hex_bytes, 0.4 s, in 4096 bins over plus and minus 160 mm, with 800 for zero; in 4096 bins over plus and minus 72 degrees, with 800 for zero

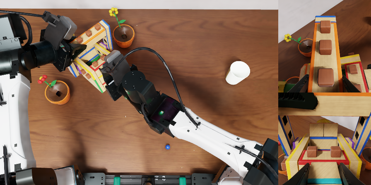R -96 626 303, -65 31 70, 74 1 68, 32. L -170 574 354, 63 53 57, 68 -1 -74, 31. Camera 901, 0 94 34, 100 0 0

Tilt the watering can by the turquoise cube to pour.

71B8017DA7FA7F47FFA9D84D83C7D48027FA7FCFFF
